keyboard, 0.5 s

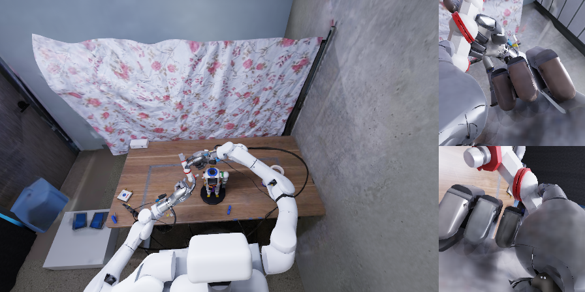R -189 929 627, -73 27 -63, 25 -75 -61, 26, tips -44 -138 235, -45 -175 240, -20 -140 138, -1 -142 133, 16 -149 128. L -173 947 567, -1 -15 99, 79 -60 -8, 45, tips -89 135 214, -88 193 219, -43 152 124, -25 150 119, -8 162 111. Camera 1284, 1 76 65, 100 -1 0

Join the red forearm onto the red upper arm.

R> x26 L> r4 s13 z2
